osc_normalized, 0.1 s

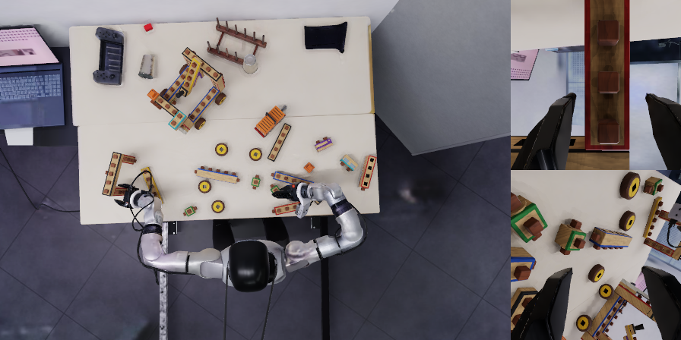R 214 -109 136, 5 77 -63, -25 62 74, 52. L 262 488 96, 28 82 -49, -95 32 0, 50. Camera 240 -24 1505, 5 -1 -100, -9 -100 0

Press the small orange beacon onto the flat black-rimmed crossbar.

[0.048, -0.078, -0.043, -0.112, 0.080, -0.148, -0.24, -0.004, -0.016, 0.007, 0.000, 0.000, 0.000, -0.24]
